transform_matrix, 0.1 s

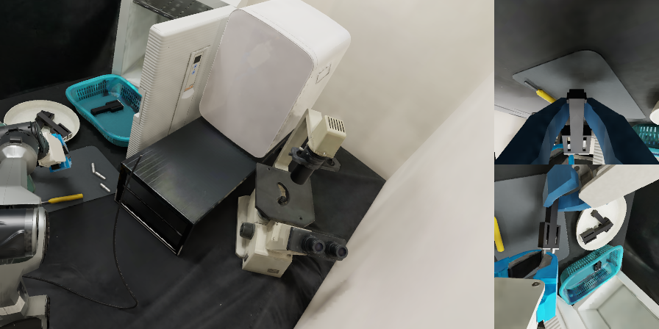R 295 20 102, 49 35 -80, 25 82 51, 6. L 230 88 48, 37 -57 -73, 70 69 -19, 15. Camera -108 -560 879, 71 23 -67, 57 -75 35
right matrix: -0.836 0.249 0.489 0.295 0.450 0.821 0.352 0.020 -0.314 0.514 -0.798 0.102; gripper: 0.006
left matrix: -0.616 0.695 0.370 0.230 0.437 0.693 -0.574 0.088 -0.655 -0.192 -0.731 0.048; gripper: 0.015

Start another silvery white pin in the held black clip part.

right matrix: -0.839 0.242 0.488 0.294 0.443 0.824 0.353 0.021 -0.317 0.512 -0.798 0.101; gripper: 0.004
left gripper: 0.010
